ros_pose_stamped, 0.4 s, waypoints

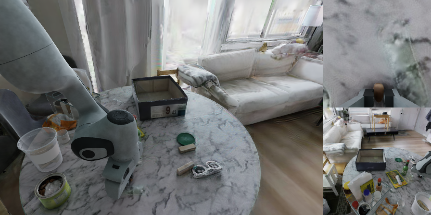R 452 -226 11, 0 0 -100, -95 -31 0, 11. Camera 216 -516 568, 69 46 -56, 57 -82 3
pose: {position: {x: 0.4525, y: -0.2260, z: 0.0110}, orientation: {x: -0.809, y: 0.588, z: 0.000, w: 0.000}}
gripper: {position: 0.0108}

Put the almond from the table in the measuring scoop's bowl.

pose: {position: {x: 0.4523, y: -0.2258, z: 0.0236}, orientation: {x: -0.809, y: 0.588, z: 0.000, w: 0.000}}
gripper: {position: 0.0000}
